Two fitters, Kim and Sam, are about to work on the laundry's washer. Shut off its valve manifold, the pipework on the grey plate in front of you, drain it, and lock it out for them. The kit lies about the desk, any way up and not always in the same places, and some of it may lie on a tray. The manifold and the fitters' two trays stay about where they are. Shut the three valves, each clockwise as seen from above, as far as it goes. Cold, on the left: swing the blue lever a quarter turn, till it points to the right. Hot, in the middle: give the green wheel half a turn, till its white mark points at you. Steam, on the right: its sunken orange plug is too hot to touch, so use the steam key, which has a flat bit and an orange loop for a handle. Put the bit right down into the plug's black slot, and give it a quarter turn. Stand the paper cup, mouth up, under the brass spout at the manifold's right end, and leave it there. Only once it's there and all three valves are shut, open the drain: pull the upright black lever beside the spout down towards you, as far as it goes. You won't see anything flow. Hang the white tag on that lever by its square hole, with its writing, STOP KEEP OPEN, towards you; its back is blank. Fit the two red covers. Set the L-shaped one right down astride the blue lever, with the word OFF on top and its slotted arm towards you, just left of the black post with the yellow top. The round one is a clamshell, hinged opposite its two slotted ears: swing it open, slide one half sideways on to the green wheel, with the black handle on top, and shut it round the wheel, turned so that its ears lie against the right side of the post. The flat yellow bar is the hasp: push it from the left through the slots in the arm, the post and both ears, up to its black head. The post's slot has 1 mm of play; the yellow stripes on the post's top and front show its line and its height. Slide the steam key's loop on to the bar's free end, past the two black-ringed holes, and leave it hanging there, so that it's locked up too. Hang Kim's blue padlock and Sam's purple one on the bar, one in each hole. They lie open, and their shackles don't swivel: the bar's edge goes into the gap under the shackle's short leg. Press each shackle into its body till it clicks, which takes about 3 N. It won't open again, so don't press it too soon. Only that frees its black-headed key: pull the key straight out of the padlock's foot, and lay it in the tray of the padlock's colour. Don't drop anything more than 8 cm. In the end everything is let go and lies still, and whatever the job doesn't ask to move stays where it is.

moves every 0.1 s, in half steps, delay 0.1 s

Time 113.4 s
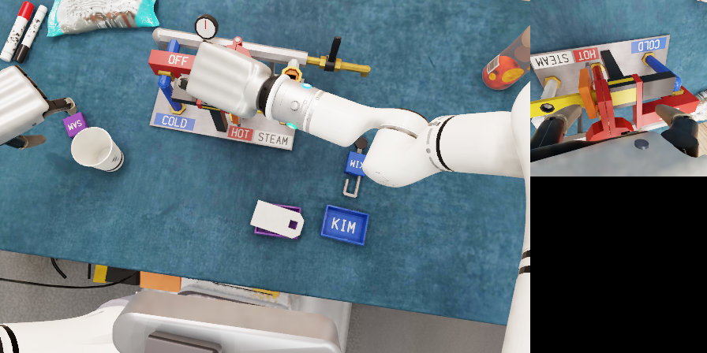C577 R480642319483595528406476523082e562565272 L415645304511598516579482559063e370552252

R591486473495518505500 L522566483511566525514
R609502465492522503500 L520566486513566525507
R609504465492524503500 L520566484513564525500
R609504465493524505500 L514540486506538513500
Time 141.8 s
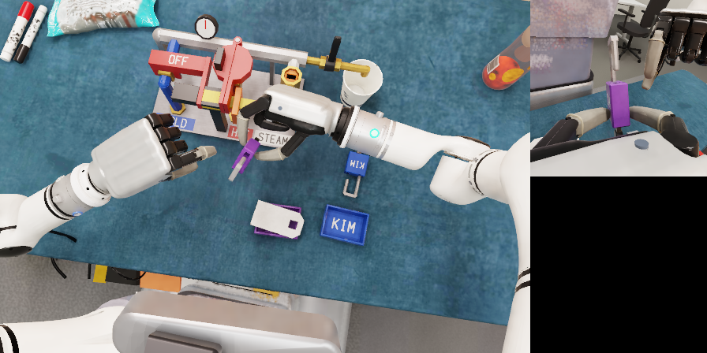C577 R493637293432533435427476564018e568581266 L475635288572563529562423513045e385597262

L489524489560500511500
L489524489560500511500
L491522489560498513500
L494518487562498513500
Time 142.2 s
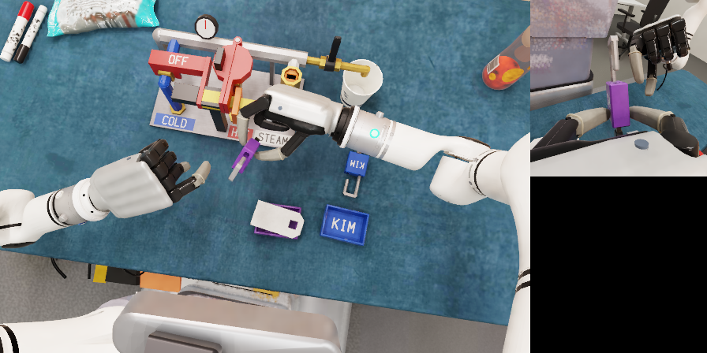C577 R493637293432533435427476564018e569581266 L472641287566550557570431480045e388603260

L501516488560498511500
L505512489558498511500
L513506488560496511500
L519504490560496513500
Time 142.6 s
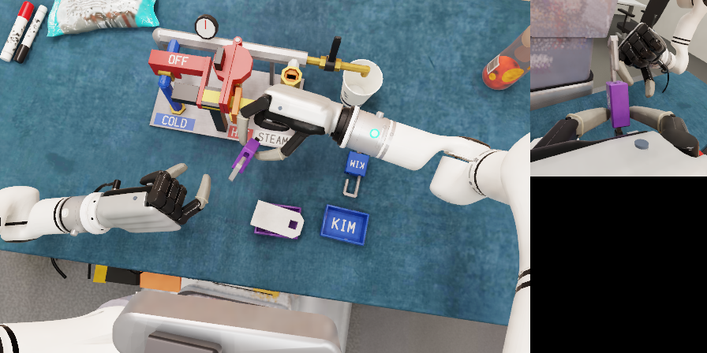C577 R493637293432533435427476564018e569581266 L471644284560525576577455455045e391607258

L529498489558496513500
L533494490558494513500
L537490490560492513500
L539488491560492513500
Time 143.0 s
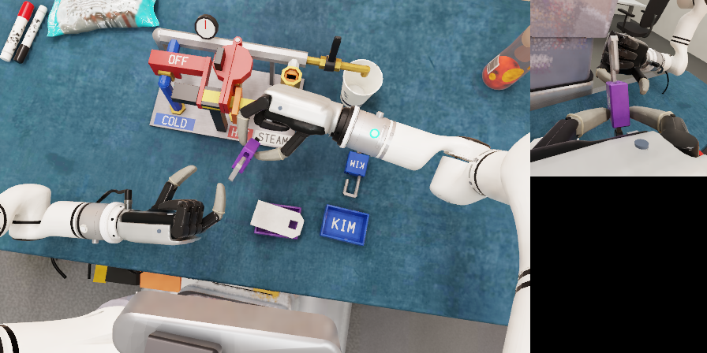C577 R493637293432533435427476564018e569581266 L477642282555492583582486445045e392607259

L539488491560492513500
L539488493560492513500e500488516
L524494497533496508500e502490516
L508502503
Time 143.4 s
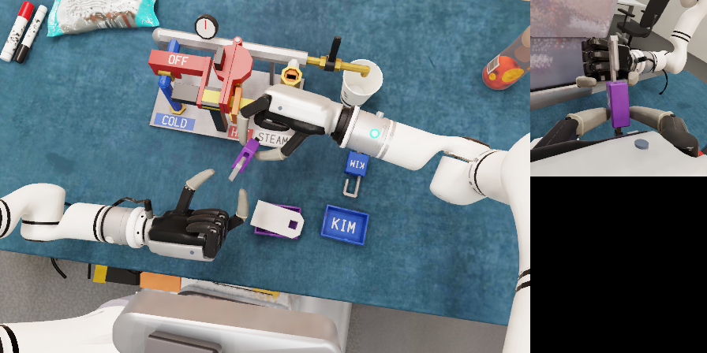C577 R493637293432533435427476564018e569581266 L485639280552462576585515450045e391605260

hold
hold
hold
L510492517500498502500
L520486532500496502500
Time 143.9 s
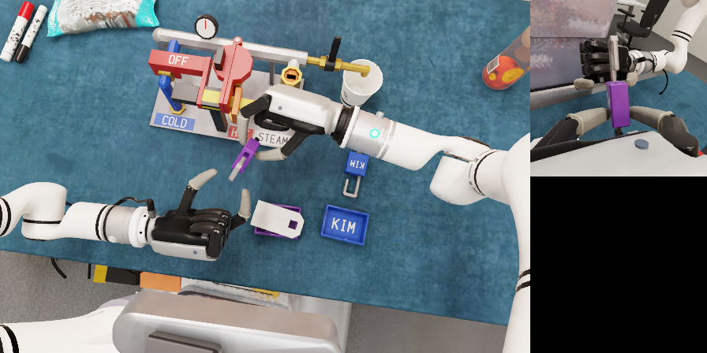C577 R493637293432533435427476564018e569581266 L486639280553462576585517450045e391604261

L520484536502494502500
L520486532
L515490524
L511490521
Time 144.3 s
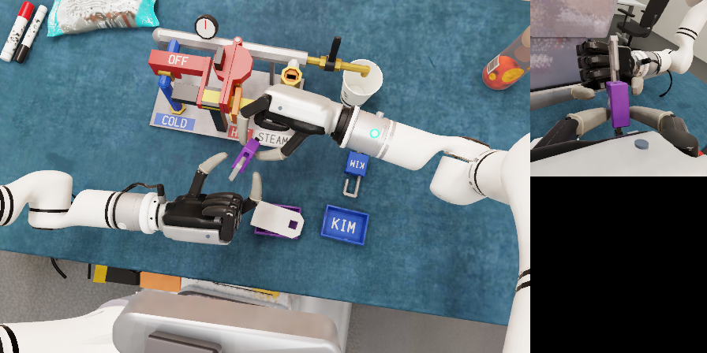C577 R493637293432533435427476564018e569581266 L490636286551462577586518452045e392603264

L505496511
L503498506
hold
hold
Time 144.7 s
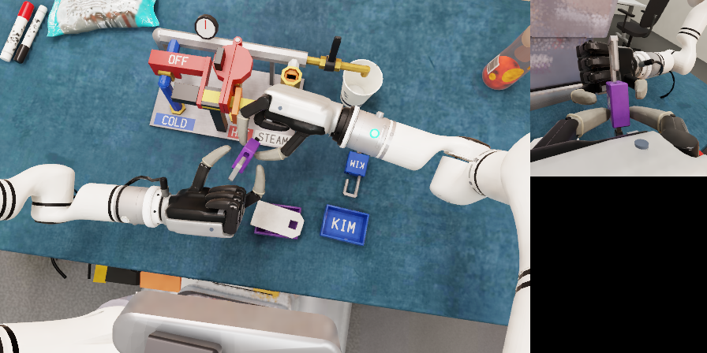C577 R493637293432533435427476564018e569581266 L491636288551462577586519452045e392602265

hold
L502498500498500500460
L500498500498500500460
L500500500500500500488
L500500500500500500488
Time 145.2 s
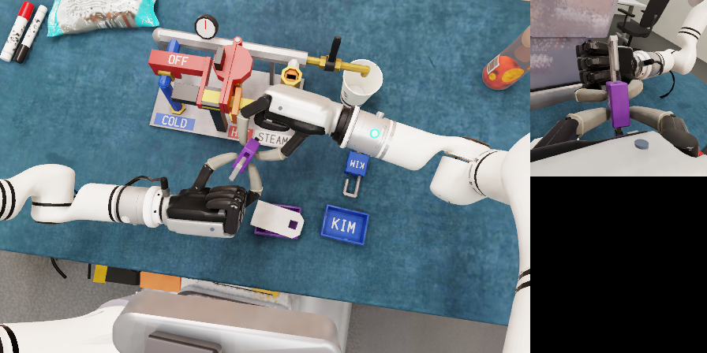C577 R493637293432533435427476564018e569581266 L491636288551462577586518452017e392602265

L500500500500500500488
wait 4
R500500500500500500526
R500500500500500500526
R500500500500500500516
R500502500500498500505
hold
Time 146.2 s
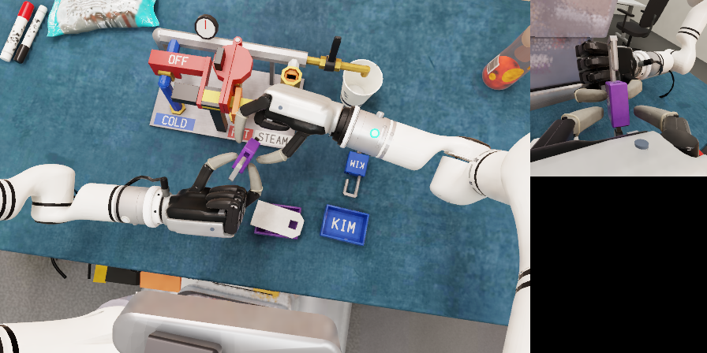C577 R494637293431533435427476564033e569581266 L491636288551462577586519452017e392602265

hold
hold
R511494509
R522488520
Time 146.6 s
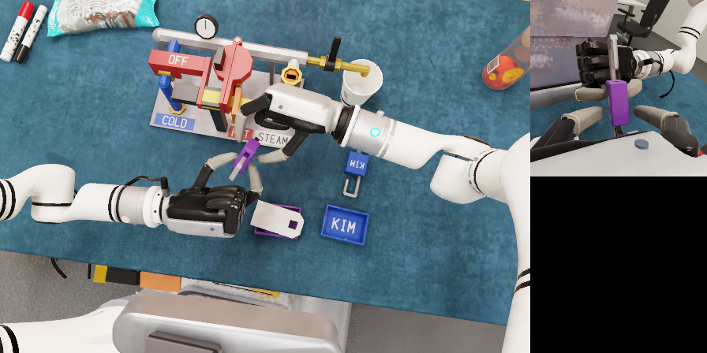C577 R494637293432533435427476564033e568581266 L491636288551462577586519452017e392602265

R534484532
R541482540
R527490525
R509500505
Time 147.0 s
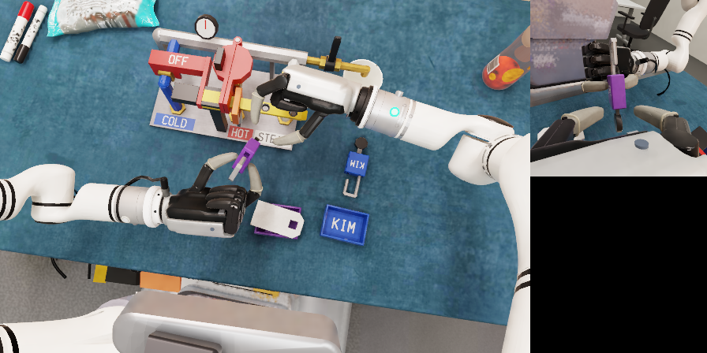C577 R500633300432533435427476564033e568582266 L491636288551462577586519452017e392602265

hold
hold
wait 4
R512498513519492488464 L505520509480486500490
R523496522538484477464 L512542517460474501490
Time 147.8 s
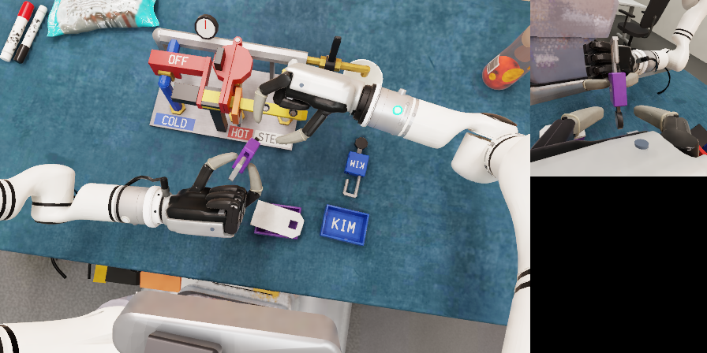C577 R501634300433536435426475562022e568581266 L491636288550464579587517453017e392603264

R523492527547480474492 L516552518452468502490
R518496520549478472500 L516552518452468502490
R518496518549476470500 L514552520450468502490
R518494518547476470500 L515552522450468502490
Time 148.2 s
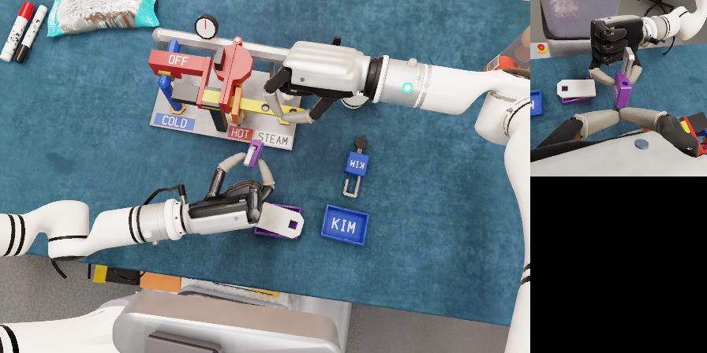C577 R505633304453568444413473541000e567574269 L494646292531494595595506470017e392608256

R518496516547478472500 L516550530456470501490
R518496518547478472500 L517546540460472501490
R518496518547478470500 L512530549476484501490
R516496518547478470500 L508516553490494499490
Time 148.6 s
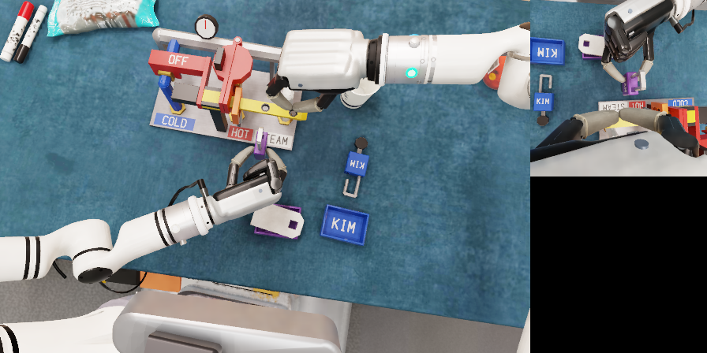C577 R509633308477592468403482516000e565562271 L497656299511524597599500488017e394614249

R518498516547480470500 L502506536
R518498518547480472500 L503496510
R511496509524488483500
R504498502505498495500
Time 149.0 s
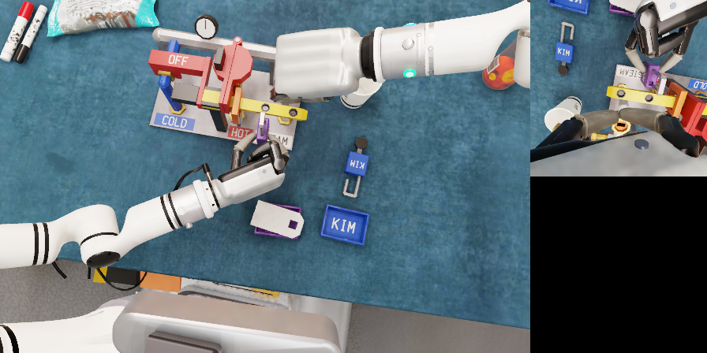C577 R512632311499600499400499498000e563549271 L498657305510526596600500490017e396614252

hold
hold
R500498504
R500498504
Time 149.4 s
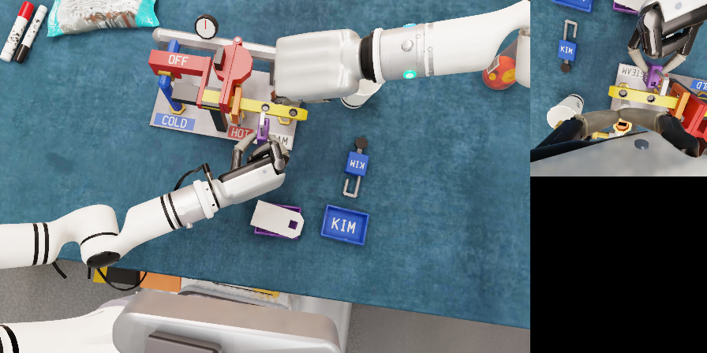C577 R512632311500600500400500497000e563547270 L498657305510526596600500490017e396614253

R498498504
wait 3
L501502508
L502502516498502502490
L500500520
L498500518
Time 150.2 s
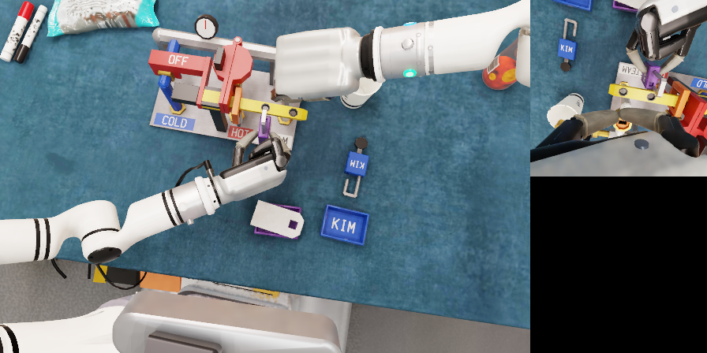C577 R512632311500600500400500498000e563547270 L498657307510527596599500489017e397613254

L498502514
L500500516
L498500516
L498498516
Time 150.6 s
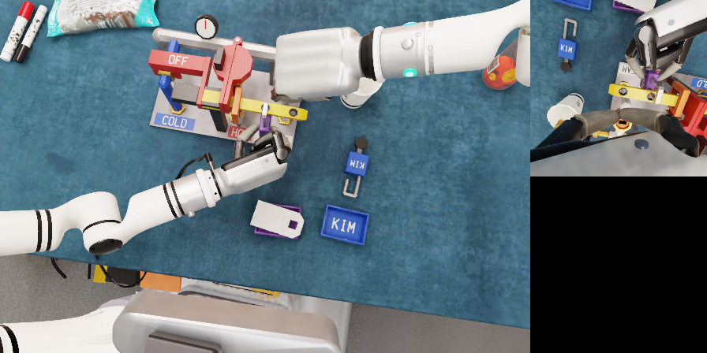C577 R512632311500600500400500498000e563547270 L499658310510527596599500489017e397612256

L497500510
L499500506
hold
hold
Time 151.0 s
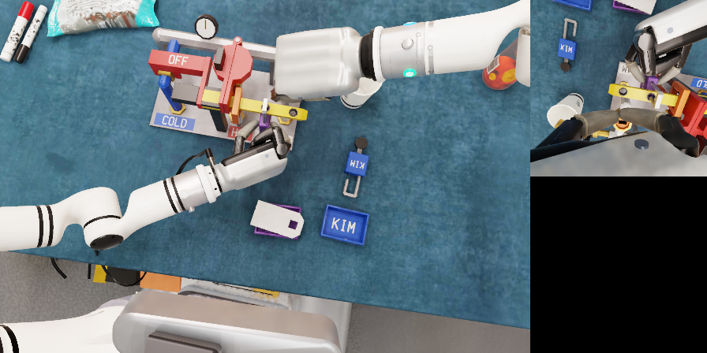C577 R512632311500600500400500498000e563548271 L499658311510527596599500489017e398612257

hold
R472510501 L496500500
R444520505 L496500500
R448518500 L496502500498498498490
R458524503
R460528503
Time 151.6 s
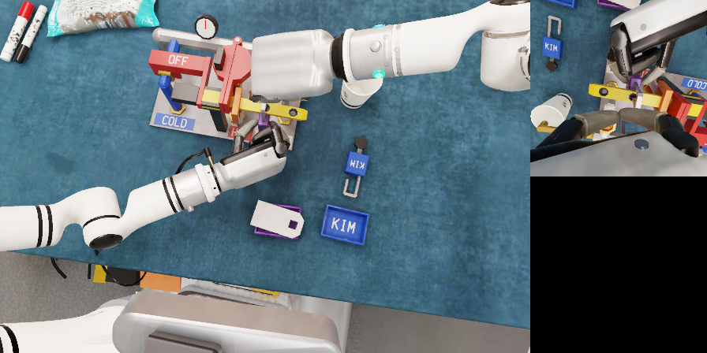C577 R504635313500600500400500498000e559549272 L498658311510527596599500490017e397612257

R468522502
R488522501
R498528500
R502522498
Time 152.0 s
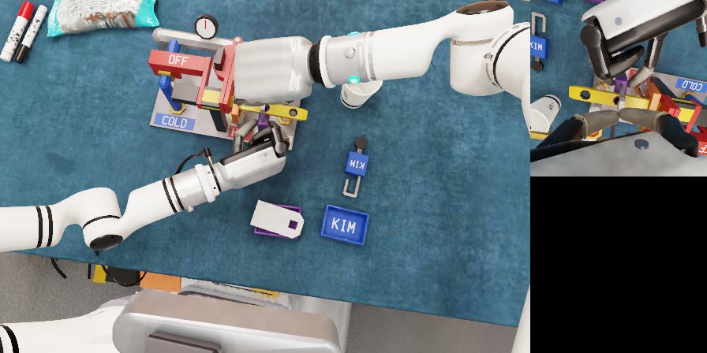C577 R499640313500600500400500498000e557553274 L498658311510528596600500490017e398612257

R500516498
R500516500
R502520498
R504518498
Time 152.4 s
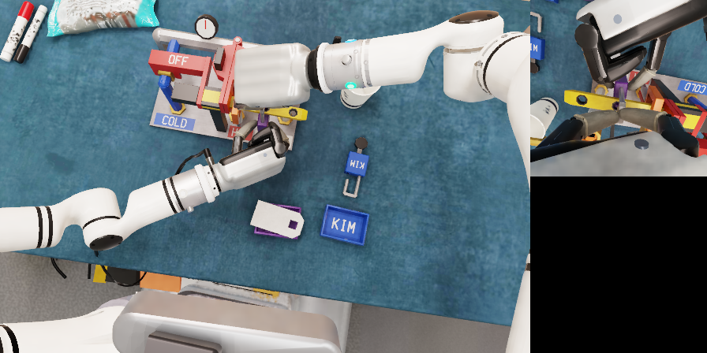C577 R498643313499600500400499498000e556556274 L498658311509528595600500490017e398612257

R504518498 Le501494510
R504522498 Le501494512
R504520500
R504518498
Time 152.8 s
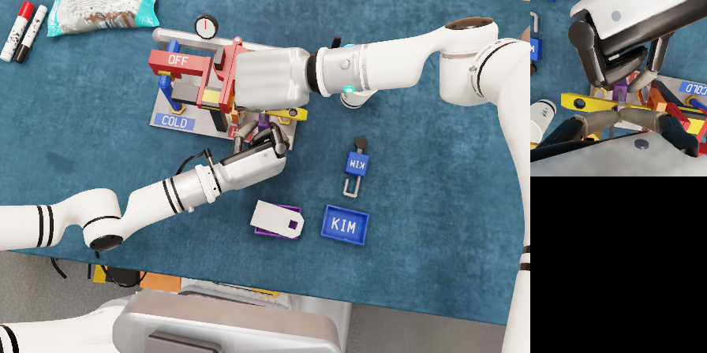C577 R498646313499600500400499498000e556558275 L498658311510528595600499490017e398612258

R504512498
R504506498
R504506498
R504506498
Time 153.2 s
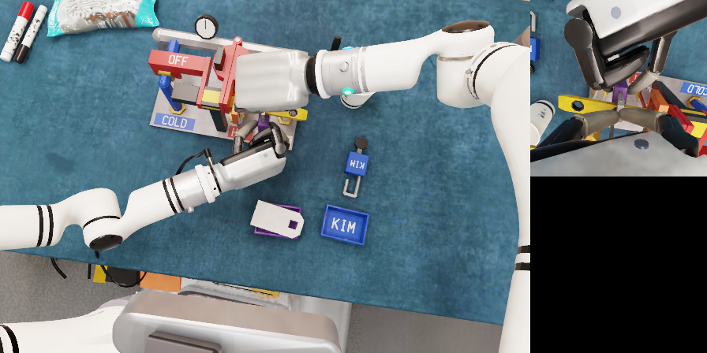C577 R498647313499600501400499498000e556560275 L498658311510528595600500490017e398612258

R504504498
R504504498
R504504498
R504504498
R504504498
R504504498
R502504498
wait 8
R502488500 L500502502
R502476500 L500506502
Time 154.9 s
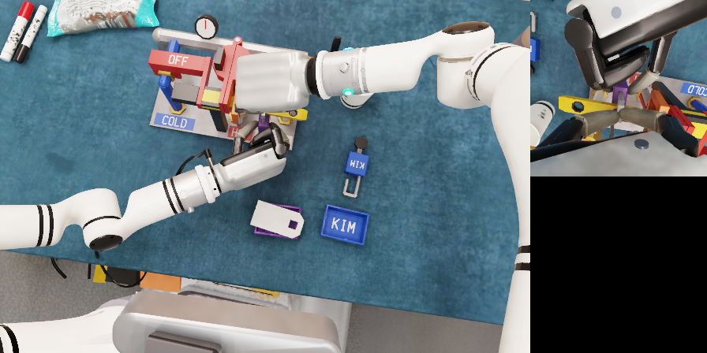C577 R498647313499600500400499498000e556559275 L498658311510528596599500490017e398612259

R500470500 L500512500
R496476502 L501516494
R495478505 L501518492
R492476503 L501520492
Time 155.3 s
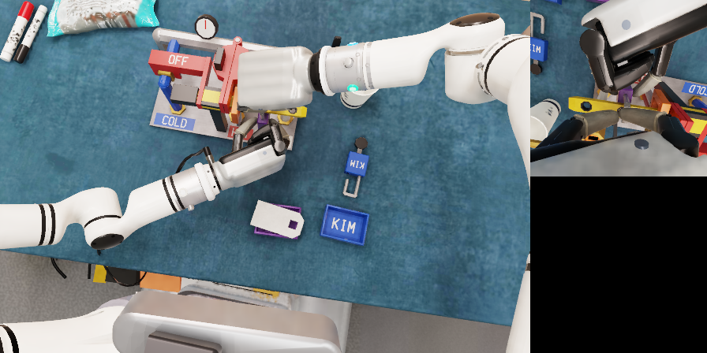C577 R500644313501600500400501498000e557556274 L498657312509526596600498491017e399612259

R492474503 L501522494
R492476503 L501522494
R492476503 L501522492
R492476503 L501522492
